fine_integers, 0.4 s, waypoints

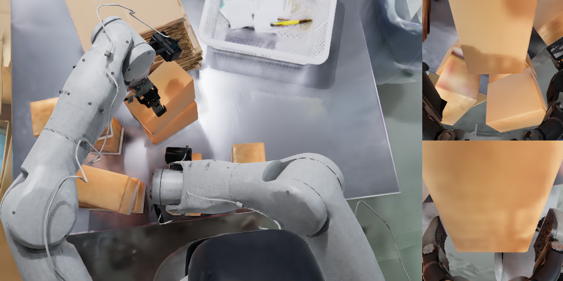R 299 88 129, 1 0 -100, -16 -99 0, 107. L 534 148 334, 0 1 -100, -79 -61 -1, 120. Camera 189 28 1261, 22 -3 -97, -13 -99 0
29864,8782,12937,31278,-2471,193,10704,53446,14821,33371,-28095,13854,54,12020

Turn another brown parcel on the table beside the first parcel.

29589,8826,12569,31315,-2428,19,6600,53463,14735,33391,-28137,13877,22,12020
